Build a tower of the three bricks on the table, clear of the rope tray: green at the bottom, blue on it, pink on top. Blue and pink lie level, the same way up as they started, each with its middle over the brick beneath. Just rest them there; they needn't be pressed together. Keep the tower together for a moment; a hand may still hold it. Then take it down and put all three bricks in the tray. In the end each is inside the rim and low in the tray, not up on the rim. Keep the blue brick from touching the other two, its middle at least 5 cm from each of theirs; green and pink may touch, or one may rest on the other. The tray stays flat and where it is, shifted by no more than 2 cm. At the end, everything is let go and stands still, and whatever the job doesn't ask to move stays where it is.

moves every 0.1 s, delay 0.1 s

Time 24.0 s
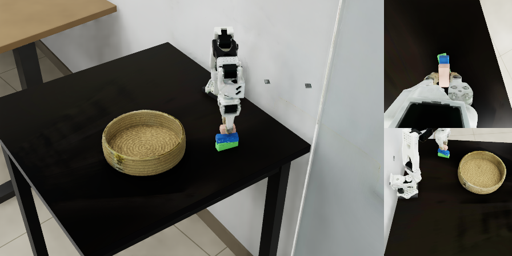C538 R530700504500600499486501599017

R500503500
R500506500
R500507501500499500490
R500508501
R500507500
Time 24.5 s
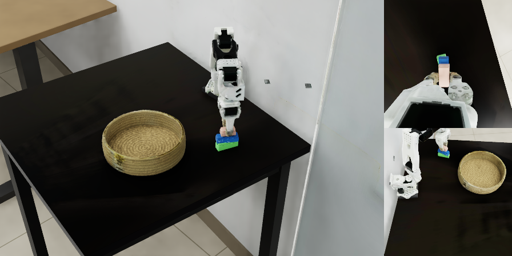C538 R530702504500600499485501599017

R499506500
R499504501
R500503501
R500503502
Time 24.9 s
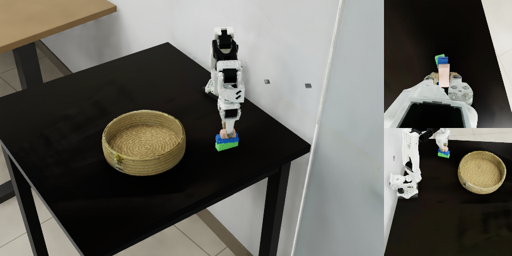C538 R530703504500600497484503599017

R499503502
R499502502
R499503502
R500502502
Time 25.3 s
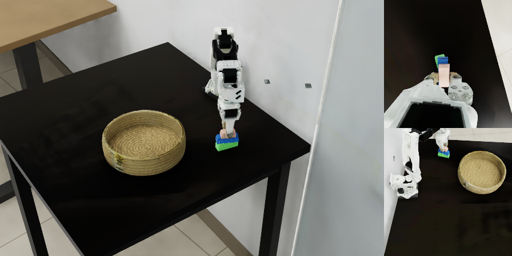C538 R530703504500600497484503599017

R500502502
R499502501
hold
hold
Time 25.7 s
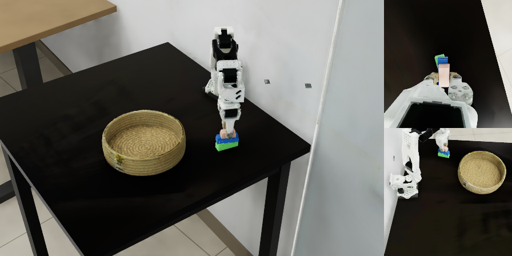C538 R530703504500600496484504599017

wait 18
R500494500
R501489500499500500490
R500484499
R500478497497500500490
R490469492489501500490
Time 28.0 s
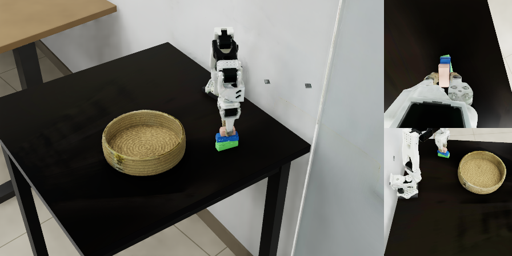C538 R530702506500600503484497599017

R479463489483502500490
R470471487482502502490
R466483486483501503490
R475488490487502503490
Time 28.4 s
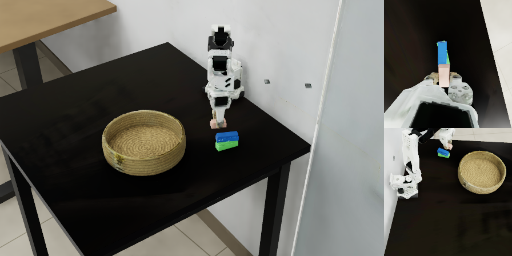C538 R522695503499599490483510598017

R475488491490502503490
R468489488489501505490
R469490489489502505490
R471490492492501505490
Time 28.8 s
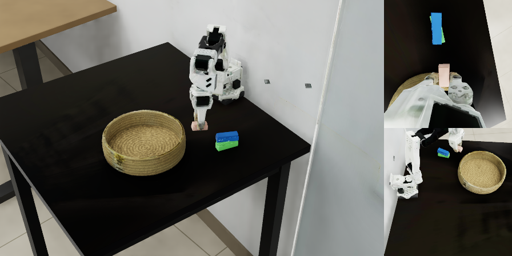C538 R511694500495598481483518597017

R465490491493501506490
R466490492493502506490
R468495494494502506490
R466499494494501506490
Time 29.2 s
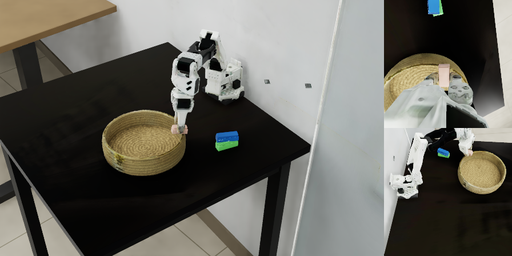C538 R498695498489597477482521596017

R465501493494502507490
R477496494494501505490
R487501497496501503490
R491506497496501503490
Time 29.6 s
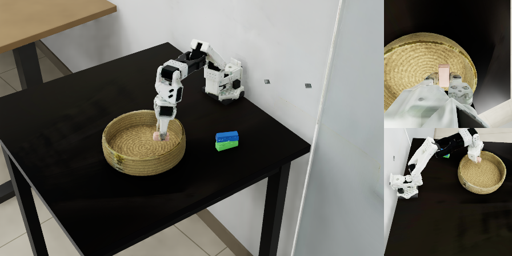C538 R488699496485596475482522596017

R492509499497501502490
R493506499497501502490
R493502498497501502490
R493500498497501502490
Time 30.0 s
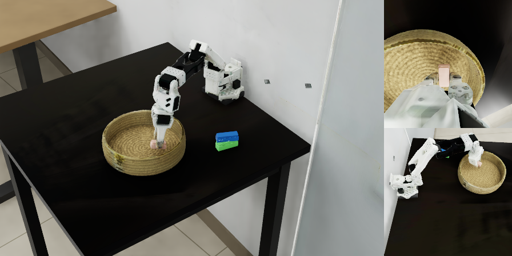C538 R486706497484596476482522596017

R494498498497501503490
R495496497496501503490
R496496497496501502490
R496496497496501502490
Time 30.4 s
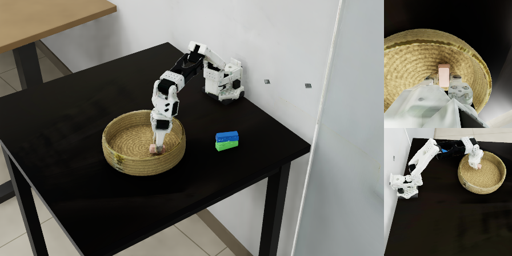C538 R486709497484596476482522596017

R496498498497500502490
R497497499498500502516
R497496499498501501516
R497496500499501501513
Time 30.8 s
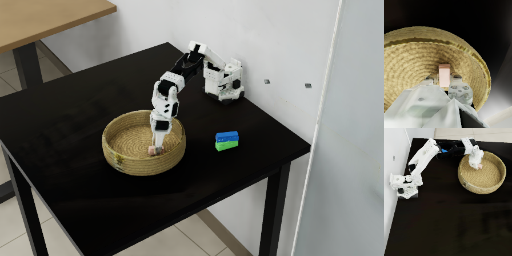C538 R485710496483595474481523596023

R496491497497501502500
R496490497496501502500
R496491497497501502500
R496492498497501502500
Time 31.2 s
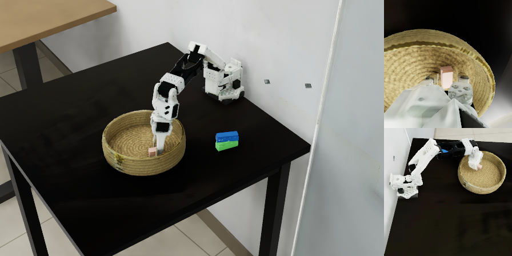C538 R485711497484596475482522596031

R498494498
R499496499
R499496499
R500498499
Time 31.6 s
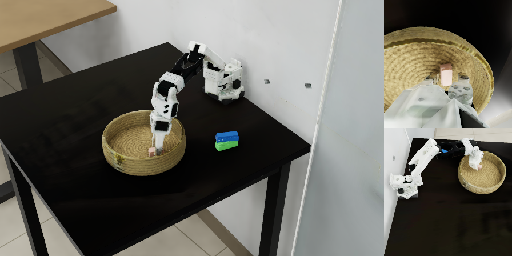C538 R485710496483595474482523596031

hold
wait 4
R500491500
R499481499
R507466498498499501500
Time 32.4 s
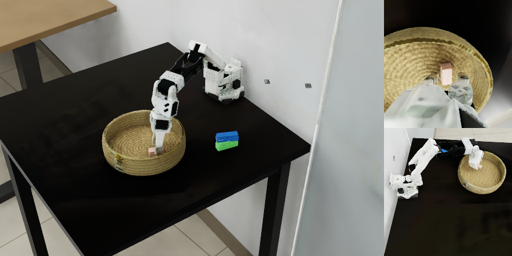C538 R485708497483595474482523596031

R516458498498499500500
R527470500499498498505
R534484500499499497505
R537491503501499495500
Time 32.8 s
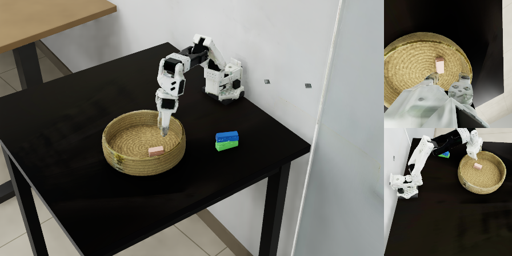C538 R491694497484595472482525595034

R523495502501499497500
R523499504502499497500
R532501507503499495500
R536500506503498496500
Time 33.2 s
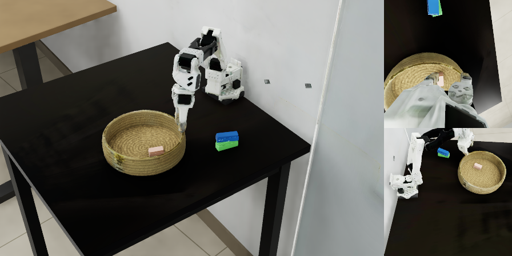C538 R502692499489596474483524596036

R535501508505499495505
R536501510506499495505
R530502510506499496500
R528504510507499497500
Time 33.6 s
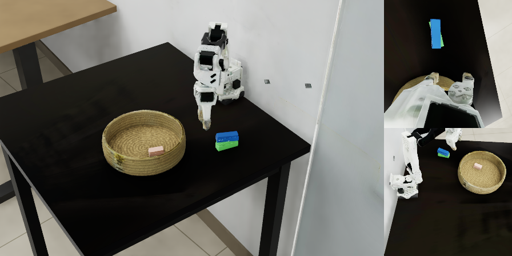C538 R516692501496598479483520597039

R529504510508499497500
R526504509507498498500
R514503504504499499500
R509508503504500500500
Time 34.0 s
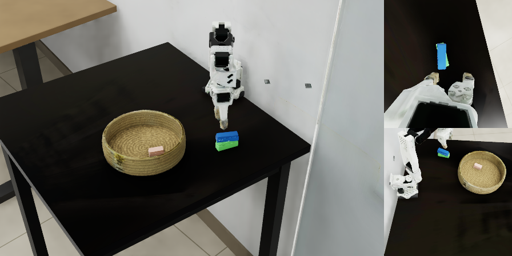C538 R526694504499599488483512598040

R507512502505500500500
R508513503506499500500
R506512502505500500500
R506510502504499500500
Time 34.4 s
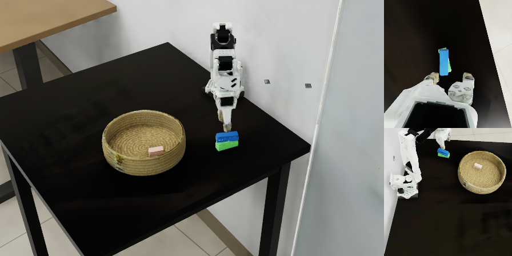C538 R528697505500600492483507598040

R505510502504499500500
R505509502503500500500
R506509502504500500500
R505509502504500500500
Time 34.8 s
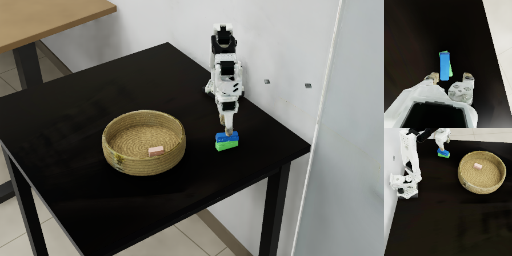C538 R529700506500600496483504599040

R504506501
R503502500
R503502501
R502502501
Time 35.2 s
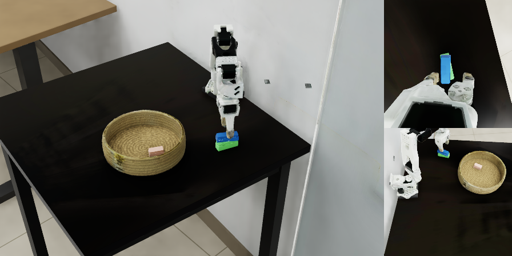C538 R530701506500600498484502599040

R502502500
R502502500
R502501501
hold
hold
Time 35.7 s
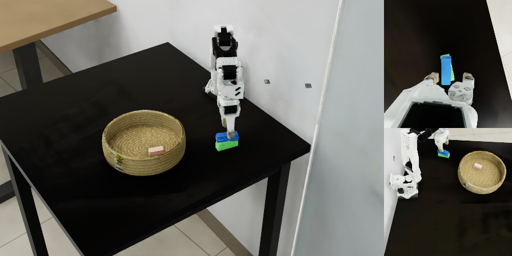C538 R530702506500600499483501599040

hold
R501503502
R502506503499500500500
R501508503
R500506501
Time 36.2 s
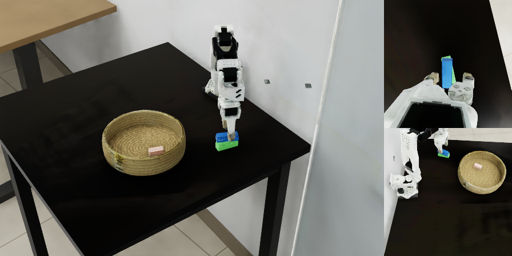C538 R531704507500600500483500599040

R500505500
R500506500
R500507501
R500505501
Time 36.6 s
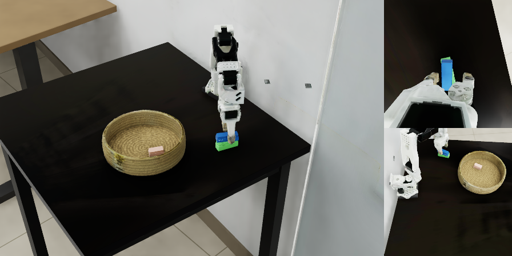C538 R531706507500600498483502599040

R500503501501500500460
R500502501501500500460
R500501501501500500472
R500500500501500500483
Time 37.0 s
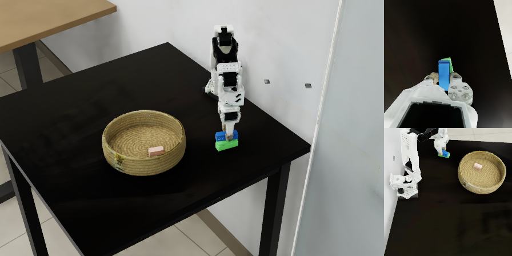C538 R531707507500600498483501599017

R500500500500500500483
R500501501500500500483
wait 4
R500495500
R500489499
R500485499
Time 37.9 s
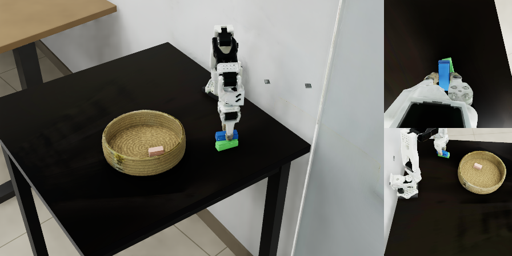C538 R531707507500600500483500599017

R500482498
R496470498491500500490
R491460497485501500490
R478470499486501501490
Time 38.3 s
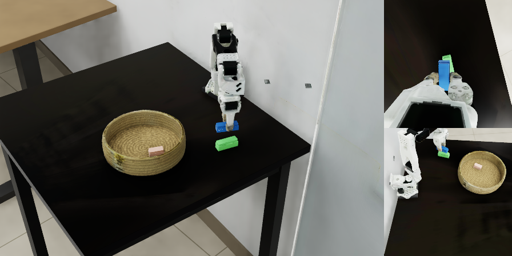C538 R530698507500600495484505599017

R467482501489501503490
R478491502494501502490
R478496502496501502490
R469498502496500504490
